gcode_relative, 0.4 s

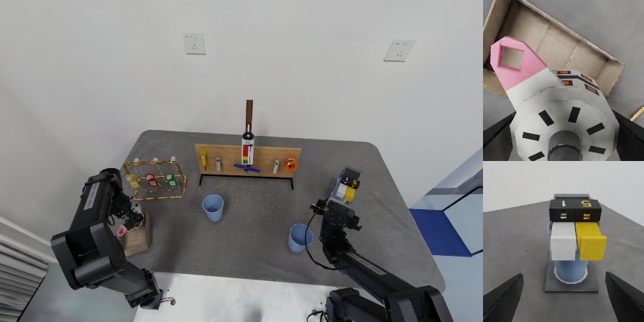R 331 -341 146, 86 -44 -26, -46 -89 0, 69. L 238 439 113, 6 9 -99, 61 78 10, 74. Camera -101 2 845, 67 4 -75, 7 -100 1

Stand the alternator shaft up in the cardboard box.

T1 G91 G1 X0.0 Y0.0 Z0.0 A0.0 B0.0 C0.0 S69.0
T2 G91 G1 X-2.2 Y12.7 Z-6.5 A-2.7 B0.7 C6.5 S61.8
